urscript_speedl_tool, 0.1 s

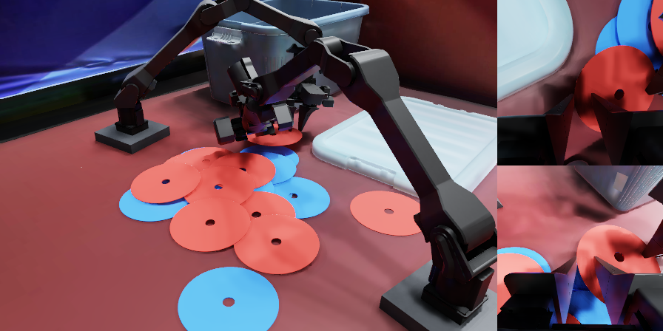R 6 457 974, -8 72 69, 96 -13 25, 27. L 125 461 1030, -10 97 -24, -91 -18 -37, 26. Camera 499, 0 49 87, 100 0 0

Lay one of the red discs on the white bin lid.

speedl(in_tool([-0.010, -0.003, 0.010, 0.00, 0.00, 0.00]), a=5) # right
rq_move(177) # right
speedl(in_tool([-0.003, -0.002, 0.003, 0.00, 0.00, 0.00]), a=5) # left
rq_move(179) # left
